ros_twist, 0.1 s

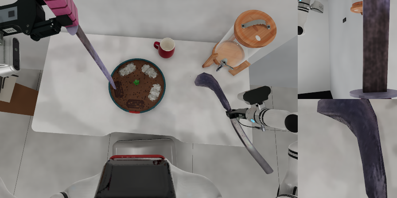R 266 -400 119, 19 6 -98, 30 -95 0, 24. L 387 144 606, 19 -98 8, 98 19 1, 41. Camera 174 -15 859, 20 0 -98, 2 -100 1

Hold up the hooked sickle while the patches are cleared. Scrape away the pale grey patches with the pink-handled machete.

right_twist: {linear: {x: 0.000, y: 0.000, z: 0.000}, angular: {x: 0.00, y: 0.00, z: 0.00}}
right_gripper: {position: 0.000}
left_twist: {linear: {x: 0.006, y: -0.001, z: -0.113}, angular: {x: 0.05, y: 0.06, z: 0.01}}
left_gripper: {position: 0.000}
